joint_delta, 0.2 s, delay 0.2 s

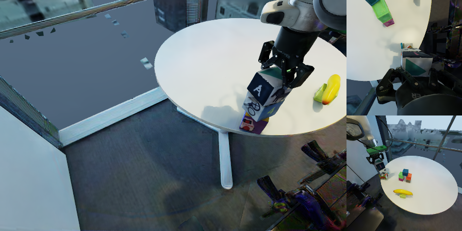R joints -17 0 16 -144 1 144 -79, 463 -6 198, 0 0 -100, -98 19 0, 70. Camera 275 413 539, 56 -27 -78, -50 -86 -6

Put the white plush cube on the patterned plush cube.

R500502500502500500500466
